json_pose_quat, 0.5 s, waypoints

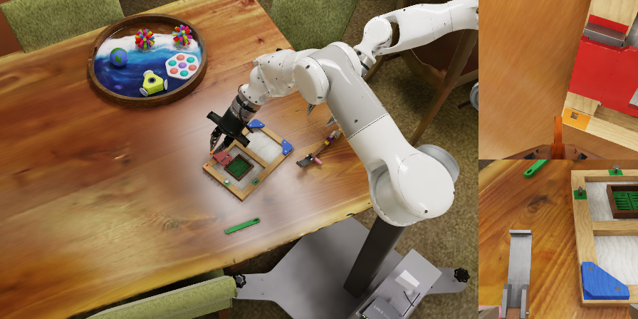R 356 -38 122, -2 85 -53, 100 3 0, 63. L 524 247 71, 16 59 -79, -94 -17 -31, 6. Camera -33 693 1204, 36 -36 -86, -71 -70 0
{"right": {"position": [0.356, -0.038, 0.122], "rotation": [0.346, -0.609, -0.629, -0.338], "gripper": 0.063}, "left": {"position": [0.524, 0.247, 0.071], "rotation": [0.297, -0.755, 0.571, 0.122], "gripper": 0.006}}

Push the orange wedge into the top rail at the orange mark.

{"right": {"position": [0.356, -0.037, 0.123], "gripper": 0.064}, "left": {"position": [0.524, 0.269, 0.087], "rotation": [0.253, -0.673, 0.645, 0.260], "gripper": 0.000}}
